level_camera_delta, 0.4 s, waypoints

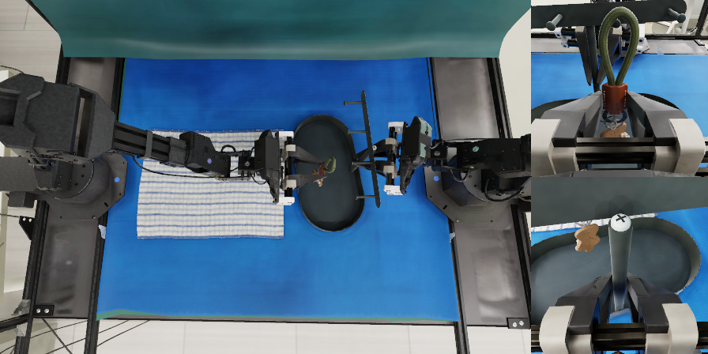R 207 696 192, -86 50 12, 14 0 99, 9. L 108 660 160, 99 13 -1, -1 0 -100, 21. Camera 790, -1 98 21, 100 1 0

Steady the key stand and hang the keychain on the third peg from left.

R500500500500500500491 L505498500500500499489
